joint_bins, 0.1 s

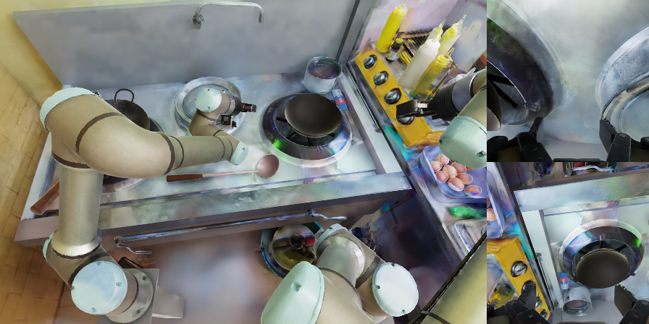R joints 45 -127 110 -96 -70 -40, 380 -429 433, 50 -1 -86, 0 100 -2, 88. L joints 51 -57 102 -179 -88 -24, 689 3 126, 57 -40 -72, 32 91 -25, 66. Camera -86 13 944, 53 0 -85, 0 -100 1

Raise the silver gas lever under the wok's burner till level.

128 128 128 128 128 128 255 135 127 121 143 132 136 191
